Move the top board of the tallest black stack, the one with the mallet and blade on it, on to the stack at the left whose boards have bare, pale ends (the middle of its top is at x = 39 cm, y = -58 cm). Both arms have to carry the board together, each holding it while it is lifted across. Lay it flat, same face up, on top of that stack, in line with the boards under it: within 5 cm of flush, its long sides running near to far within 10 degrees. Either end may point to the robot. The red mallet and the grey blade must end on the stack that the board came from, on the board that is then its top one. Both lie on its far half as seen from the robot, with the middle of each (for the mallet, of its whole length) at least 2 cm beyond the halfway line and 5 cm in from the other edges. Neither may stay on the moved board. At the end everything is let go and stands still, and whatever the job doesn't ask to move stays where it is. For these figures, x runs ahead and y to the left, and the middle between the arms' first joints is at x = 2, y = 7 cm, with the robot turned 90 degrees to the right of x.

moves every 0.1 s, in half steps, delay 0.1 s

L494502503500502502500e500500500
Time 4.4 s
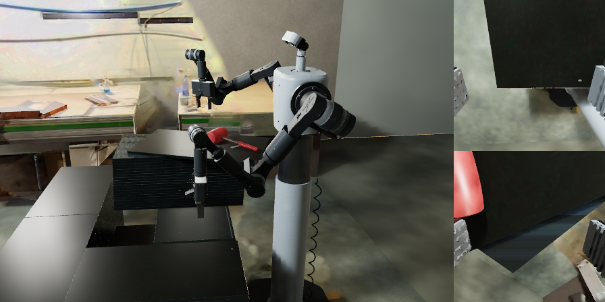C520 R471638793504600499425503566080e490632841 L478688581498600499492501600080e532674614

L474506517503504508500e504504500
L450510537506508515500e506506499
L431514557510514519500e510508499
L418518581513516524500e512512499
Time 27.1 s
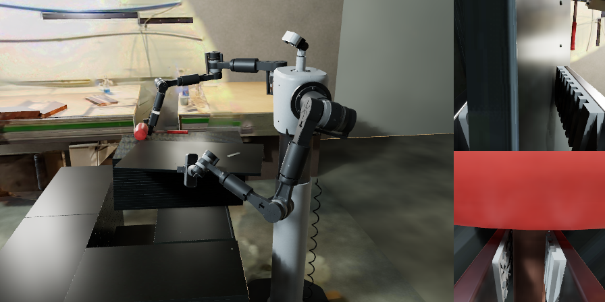C520 R390679798468595497489499599017e486595843 L456685679474534591504407536034e549685579

hold
R500500500
R500502500
R500504500500500500514
R498506500
R500506500500500500532
R500504500500500500523
R504494500500500500511
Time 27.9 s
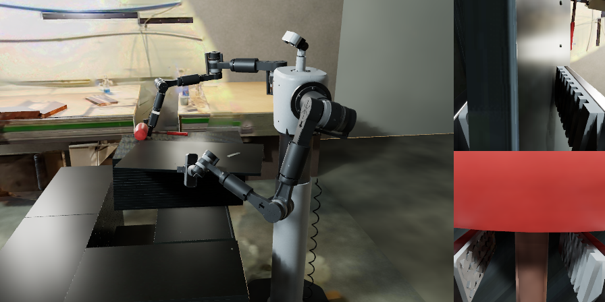C520 R390679797467594497489499599049e486595843 L456685679474534591504407536034e549685579

R506486501
R516460500
R524436501
R530414499
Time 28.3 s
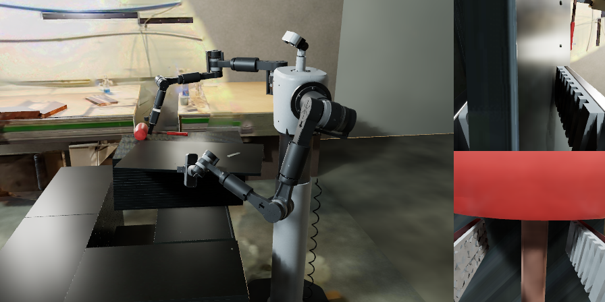C520 R392673797467594497489500599055e488592845 L456685679474534591504407536034e549685579

R537402496
R528418497
R522434498
R512466499
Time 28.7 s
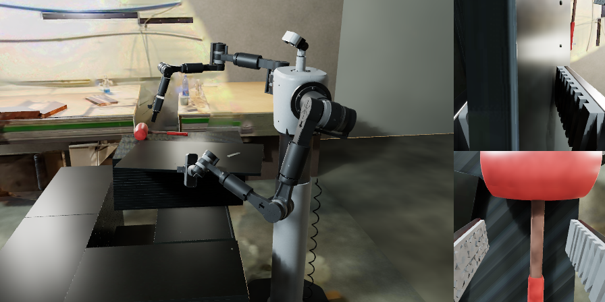C520 R399655795467594496489500599055e491583849 L456685679474534591504407536034e549685579

R502490500
hold
hold
hold
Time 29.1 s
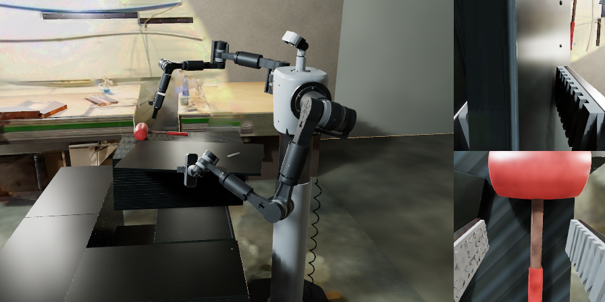C520 R399652795466594496489500599055e491581849 L456685679474534591504407536034e549685579

R511504475500496498500e495500491
R541506404498488496500e483498470
R586510320497478490500e468494440
R642518258498466486500e458492409
R700524237500458482500e456490388
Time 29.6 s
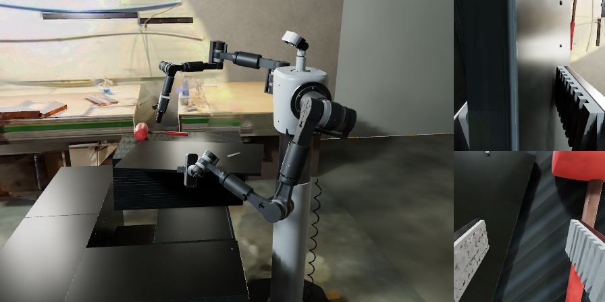C520 R412654771472596492479502598055e488580842 L456685679474534591504407536034e549685579

R632516346501472488500e474494429
R658518361505470489500e477494419
R745528340508464483500e474494386
R675518389505470489500e483496416
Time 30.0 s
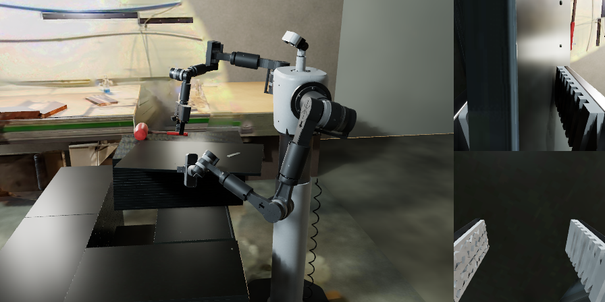C520 R450659733486598489459504591055e482579824 L456685679474534591504407536034e549685579

R669518430509472489500e489496418
R728524439516468486500e490496394
R732524459517462488500e494496389
R672518489513470493500e499498415
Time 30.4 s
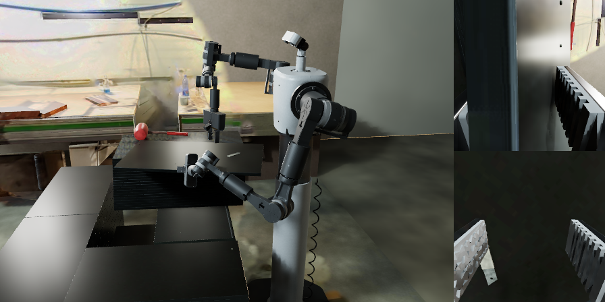C520 R493663717497600495440502580055e479578805 L456685679474534591504407536034e549685579

R600510501508482497500e502498448
R538504502504492498500e500500478
R508502499
hold
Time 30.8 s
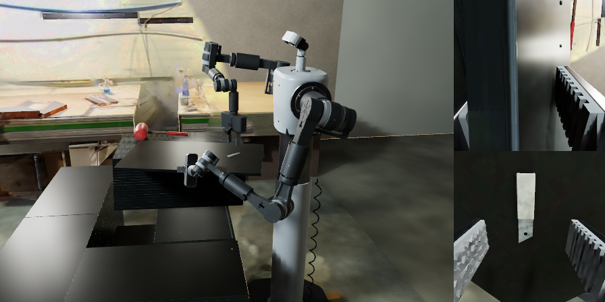C520 R512665717500600501431500572055e479578794 L456685679474534591504407536034e549685579

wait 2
R500524500e496514498
R504572498e493542489
R510582499500498500500e491550487
R510544501e497528492
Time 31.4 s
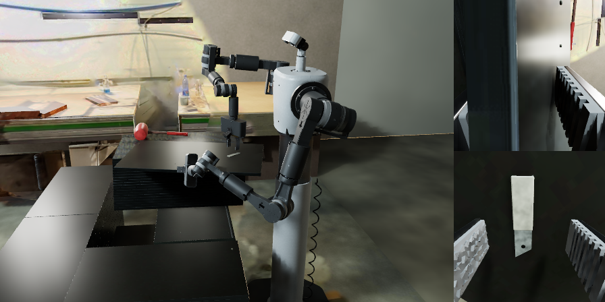C520 R511673717499600501431499572055e478582793 L456685679474534591504407536034e549685579

R506512501
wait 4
R500504500
R500506500500500500495
R500504500500500500495
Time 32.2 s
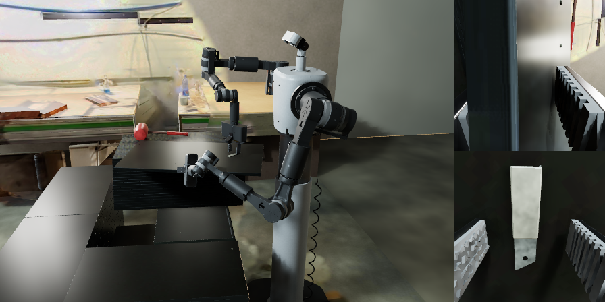C520 R512677717499600501431499572054e478585792 L456685679474534591504407536034e549685579

R500504500
R502504500
R502504500
R500506500
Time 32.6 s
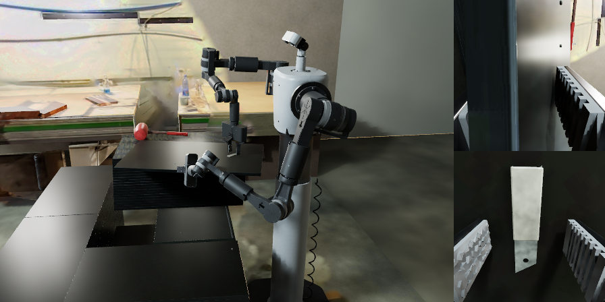C520 R512678717499600501431499572051e478585792 L456685679474534591504407536034e549685579

R500506500e502488496
R500504500e502486496
R498502500500500500493
R500504500500500500493
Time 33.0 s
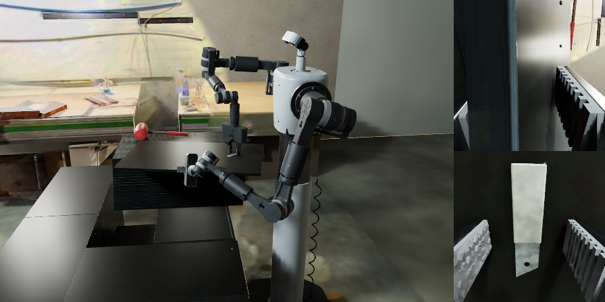C520 R513679717500600500431500572049e478585791 L456685679474534591504407536034e549685579

R502506500
R502504500
R500504500
R500504500
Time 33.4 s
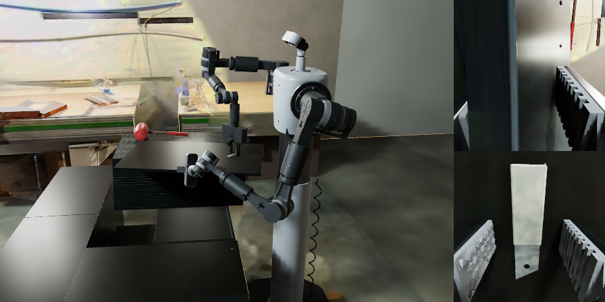C520 R513679717499600500431499572045e478584791 L456685679474534591504407536034e549685579

R500506498
R500504498e503490494
R500500500
R500500500
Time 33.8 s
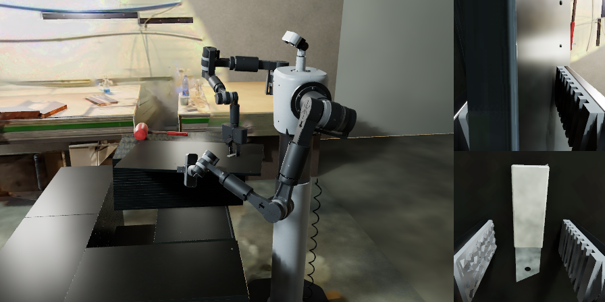C520 R513680716500600500431499572045e478584791 L456685679474534591504407536034e549685579

R502500500
R500498500
R500496500
hold
R500498500500500500474
R500500500500500500474
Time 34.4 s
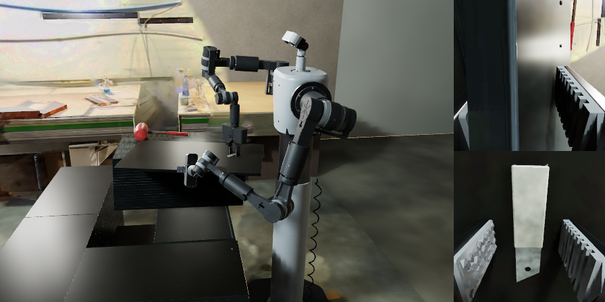C520 R513680716500600500431499572037e478583790 L456685679474534591504407536034e549685579

R500500500500500500488
hold
hold
hold
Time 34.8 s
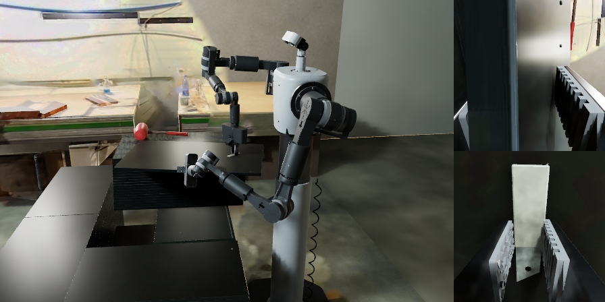C520 R513680716500600500431499572019e478583790 L456685679474534591504407536034e549685579

hold
R500500500500500500480
R500500502500500500481
R500500502500500500483
R500500500500500500483
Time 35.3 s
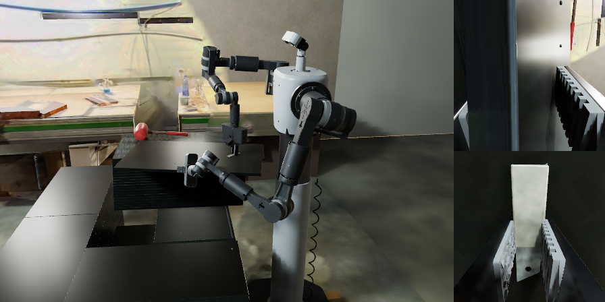C520 R513680716500600501431499572017e478583790 L456685679474534591504407536034e549685579

R500500500500500500483
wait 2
R500496500
R500494500
R500474500
R500458500
R498456498
R498458500
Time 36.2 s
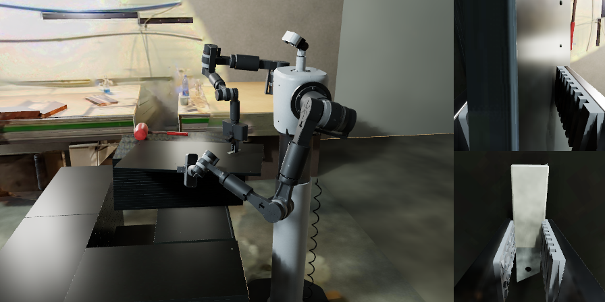C520 R513674716500600500431500572017e479580791 L456685679474534591504407536034e549685579

R498476500
R496494500
R498500500
hold
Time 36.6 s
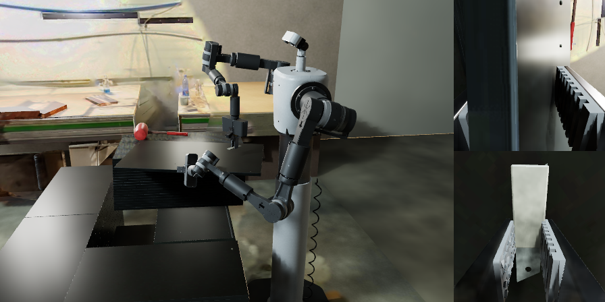C520 R513670716500600500431500572017e479577792 L456685679474534591504407536034e549685579

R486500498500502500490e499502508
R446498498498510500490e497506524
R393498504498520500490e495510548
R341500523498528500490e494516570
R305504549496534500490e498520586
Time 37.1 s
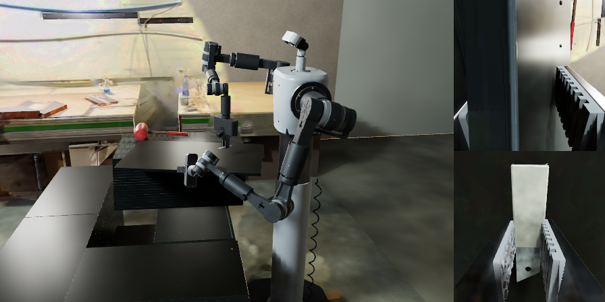C520 R497669716500600499437500578014e479578799 L456685679474534591504407536034e549685579

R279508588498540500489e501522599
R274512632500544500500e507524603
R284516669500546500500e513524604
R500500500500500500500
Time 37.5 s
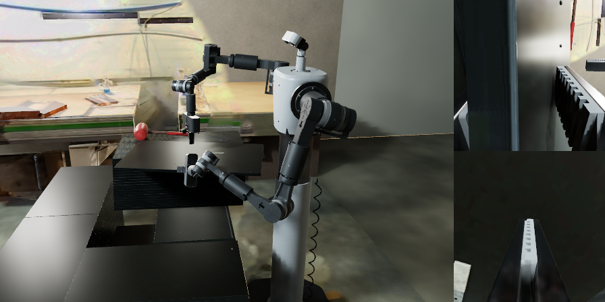C520 R452671736499600498460502592000e479582816 L456685679474534591504407536034e549685579

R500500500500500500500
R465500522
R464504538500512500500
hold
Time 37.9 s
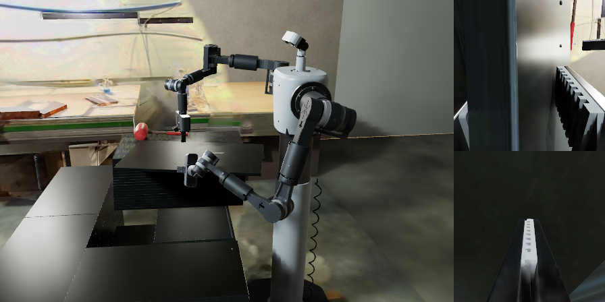C520 R446672743499600499464500593000e480583821 L456685679474534591504407536034e549685579

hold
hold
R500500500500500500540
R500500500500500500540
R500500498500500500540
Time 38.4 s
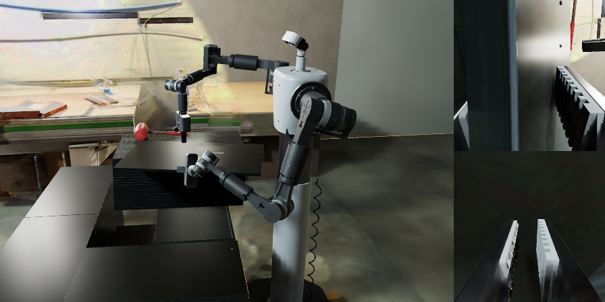C520 R446672743499600499464501593023e480584821 L456685679474534591504407536034e549685579

R500500500500500500522
R500500500500500500507
hold
hold
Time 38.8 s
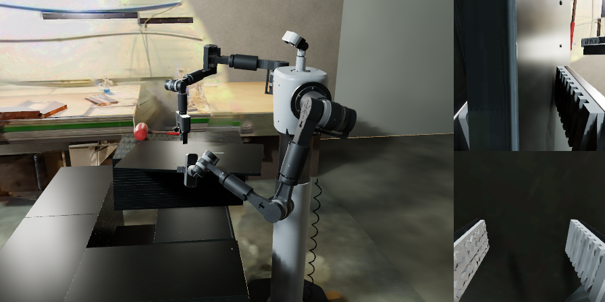C520 R446672743499600499464501593055e480584821 L456685679474534591504407536034e549685579

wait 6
R505498494e498498496
R522494480500504500500e499494490
R546488463500508500500e498488482
R568484449500512500500e497484472
